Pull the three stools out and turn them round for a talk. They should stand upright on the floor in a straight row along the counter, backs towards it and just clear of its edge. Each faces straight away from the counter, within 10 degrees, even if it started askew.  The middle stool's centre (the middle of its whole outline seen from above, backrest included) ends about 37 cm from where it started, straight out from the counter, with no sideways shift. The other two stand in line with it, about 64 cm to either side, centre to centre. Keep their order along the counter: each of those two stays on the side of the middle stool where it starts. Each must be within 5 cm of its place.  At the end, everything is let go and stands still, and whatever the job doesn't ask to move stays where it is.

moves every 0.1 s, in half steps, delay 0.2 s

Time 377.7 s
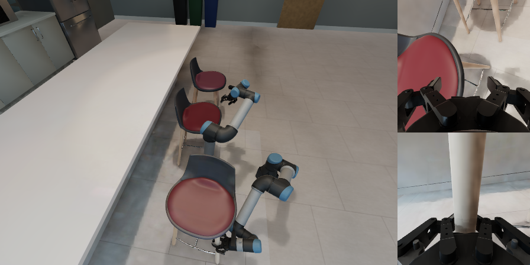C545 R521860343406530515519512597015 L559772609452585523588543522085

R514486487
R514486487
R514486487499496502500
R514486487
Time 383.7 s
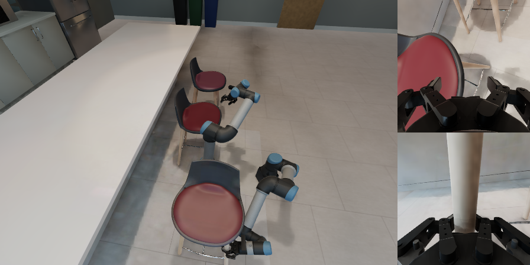C545 R536863336405530507511512599015 L559772609452585523588543522085

R528488480498494499500
R528488480498494501500
R527488482498494501500
R527488482
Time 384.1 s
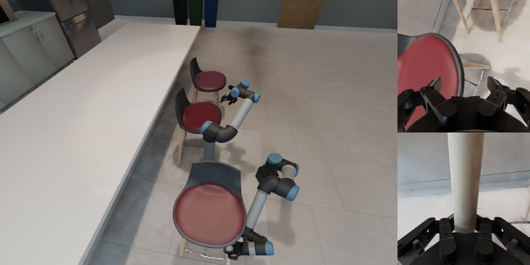C545 R539863334405530506510512599015 L559772609452585523588543522085

R527490482498494499500
R527490482498494499500
R527488482498494499500
R527488482
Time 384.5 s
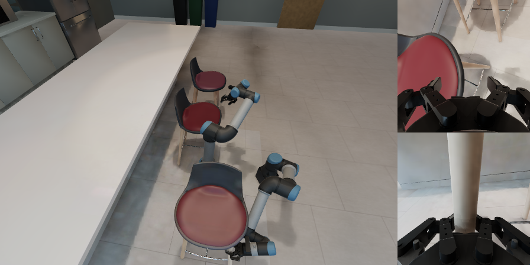C545 R542863333405530504508512599015 L559772609452585523588543522085

R527488482500494500500
R527488482499494502500
R527486482498492501500
R529486483498494501500
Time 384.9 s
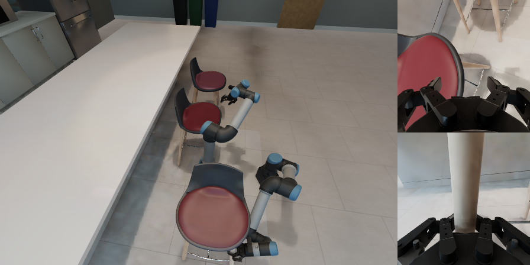C545 R545863331405530502506512599015 L559772609452585523588543522085

R529488483498494499500
R529488483
R527486482498494499500
R527486482498492499500
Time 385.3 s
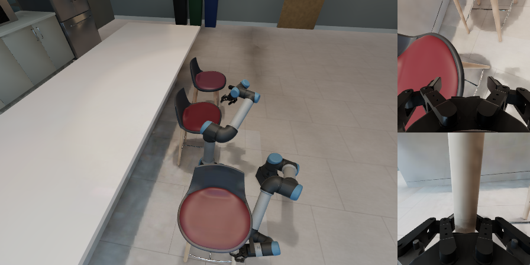C545 R548862330404530500504512599015 L559772609452585523588543522085

R529486483498492499500
R533486484498492501500
R536488483498492501500
R536488483498492501500
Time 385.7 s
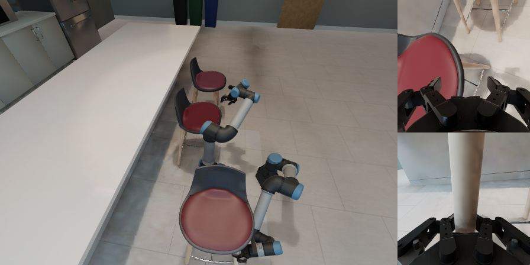C545 R551862328405530497501512599015 L559772609452585523588543522085

R534486482498492499500
R552480476498488501500
R533486486499490502500
R533488486499490502500
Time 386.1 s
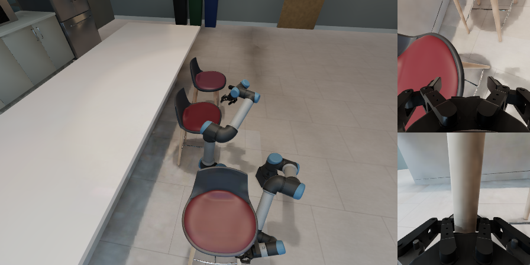C545 R556862326405530494497512599015 L559772609452585523588543522085

R533488486498490499500
R533488486498492499500
R526488486498494499500
R526486486498492501500
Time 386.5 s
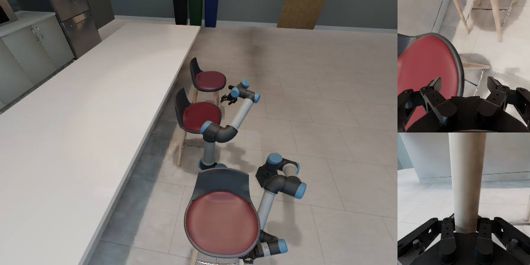C545 R560862325405530490493512599015 L559772609452585523588543522085

R526488488498492501500
R528488487498492501500
R526488488498492499500
R538480483498490501500
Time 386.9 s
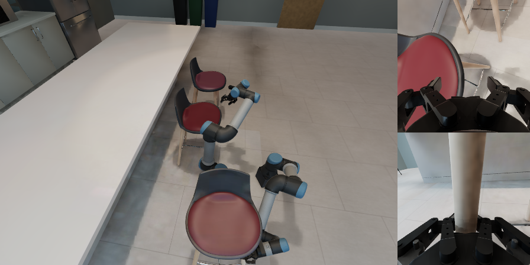C545 R562862325405529487490512599015 L559772609452585523588543522085

R521486489498492501500
R519486491498494501500
R515488491
R515488491
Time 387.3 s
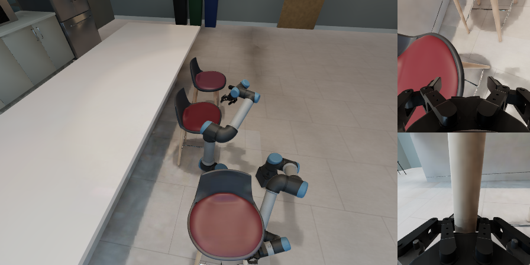C545 R566862324406529483486512598015 L559772609452585523588543522085

R517488492498496499500
R519488491498494499500
R517488490498494501500
R517488490498494501500
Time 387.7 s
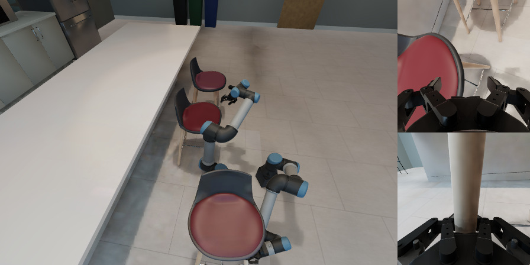C545 R567862323406529482485513598015 L559772609452585523588543522085

R517490490
R517492490
R515490490499496502500
R515492490499494502500
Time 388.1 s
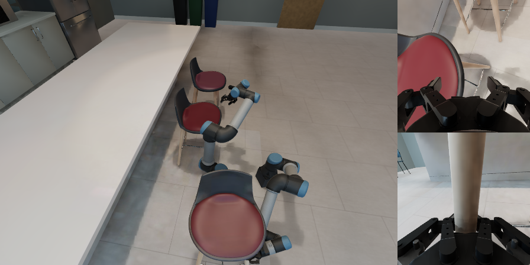C545 R568862323406529480483513598015 L559772609452585523588543522085

R515492490498494499500
R517494490498494499500
R517492492
R515490491
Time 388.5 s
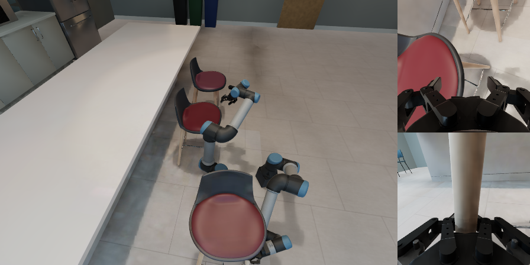C545 R569861323407529479482513597015 L559772609452585523588543522085

R515490491498496499500
R515490491498494499500
R517490490498494501500
R515490491
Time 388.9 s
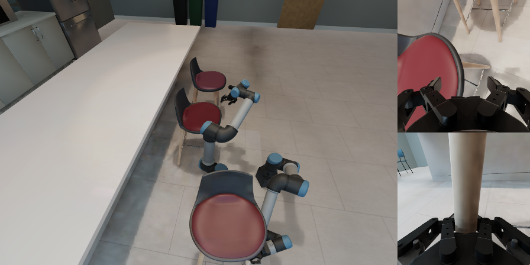C545 R570861323407529477480513597015 L559772609452585523588543522085

R512490493
R510490492
R508490492
R508490492
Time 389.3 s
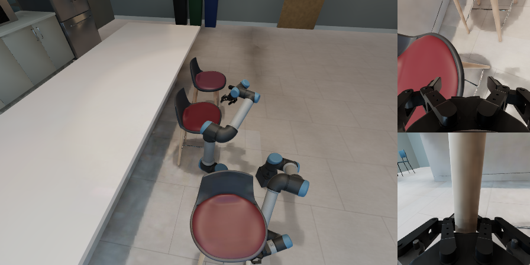C545 R571861322407528476479513597015 L559772609452585523588543522085

R500500500500500500500
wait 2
R503496497
R503496497
R503496497
R503498497
R503496497
R503496497
R503498497
R503496497
R503496497
R503496497500500500540
R503496497500500500540
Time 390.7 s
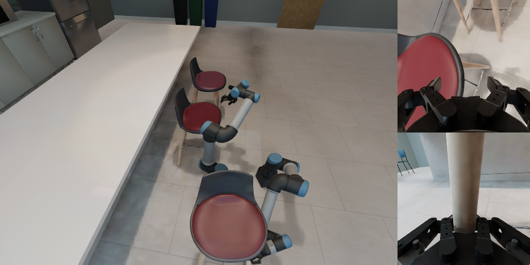C545 R570862323407528477479513597015 L559772609452585523588543522085

R503496497500498500538
R502496499498498499525
R502496499498500499513
R500494500
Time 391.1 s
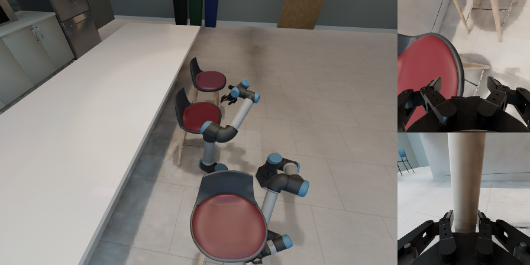C545 R571862322407529476479512597048 L559772609452585523588543522085

R500494500
R500496500
R500496500
R500496500
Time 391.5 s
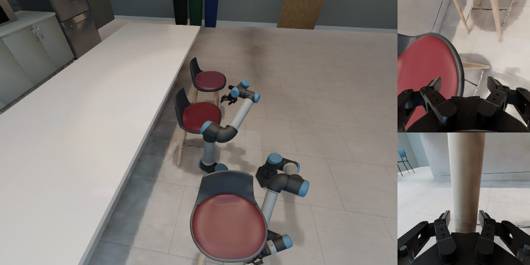C545 R571862322407529476479513597054 L559772609452585523588543522085

R500496500
R500496500
R515492504499500502530 L481494495502494499500
R533488509499500502530 L464488488505488497500
R564480517500500500528 L432480474505476495500
R581474521500500500516 L414476465506470493500
R591470522 L386470447508460492500
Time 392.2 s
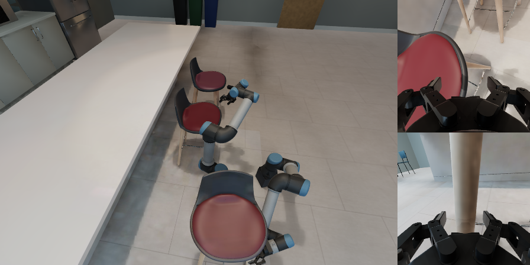C545 R575860323407528476479513597075 L555771608452585522587541528085

R588472521 L372466437511454490500
R570478518 L365468423510448492500
R552484514 L368472420510448492500
R525492507 L375478411510448492500
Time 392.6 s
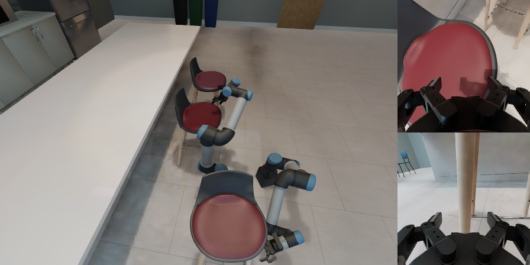C545 R590855327407528476479513597085 L535766599452586515579535551085

R512496503 L376480407512446493500
L382488399510444494500
L383490395509444496500
L391498387507442496500
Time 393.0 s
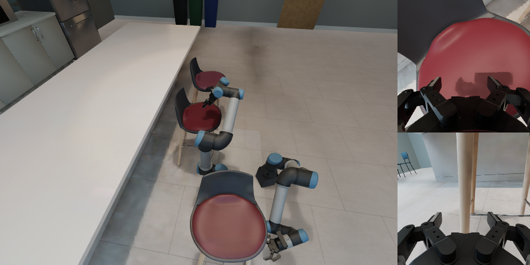C545 R595854328407528476479513597085 L512762583453588504558528576085

L394502383507442498500
L402510377505438497500
L407516374502438499500
L418524373501436498500
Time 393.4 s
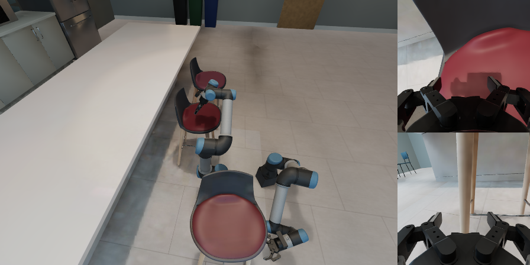C545 R595854328407528476479513597085 L492762563455589491527523594085

L423530374500436500500
L434538375498436499500
L438544374496436499500
L448554375492438498500
